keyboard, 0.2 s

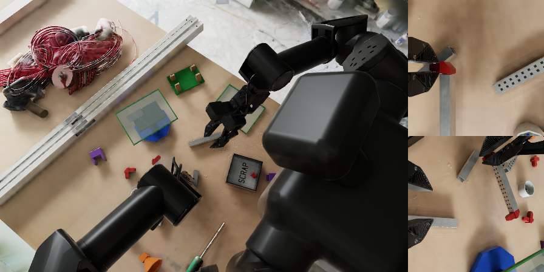R 25 898 240, -48 81 -34, -44 11 89, 42. L -51 905 83, 11 98 16, -74 -3 67, 12. Camera 964, 0 96 27, 100 0 0

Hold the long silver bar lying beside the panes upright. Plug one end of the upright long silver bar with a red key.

R> d1 f2 w5 i2 e2 L> a12 f7 w5 i1 e1 l1 x12
